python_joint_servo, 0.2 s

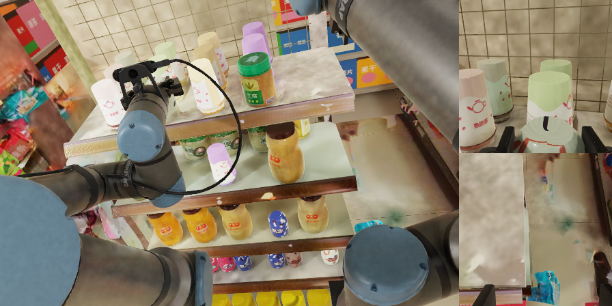R joints -72 -55 -112 -78 82 15, 378 -309 937, 47 -1 -88, 0 -100 2, 88. L joints -90 -65 -151 26 104 -2, 410 180 907, 96 23 -14, 23 -97 -1, 61. Camera -287 -150 1231, 75 22 -62, 8 -97 -24
right.servo_j([-1.263, -0.954, -1.953, -1.356, 1.438, 0.261])
right.gripper.move(0.088)
left.servo_j([-1.569, -1.135, -2.635, 0.460, 1.815, -0.027])
left.gripper.move(0.061)

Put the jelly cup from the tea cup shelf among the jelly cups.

left.servo_j([-1.777, -1.168, -2.652, 0.596, 2.020, 0.004])
left.gripper.move(0.020)
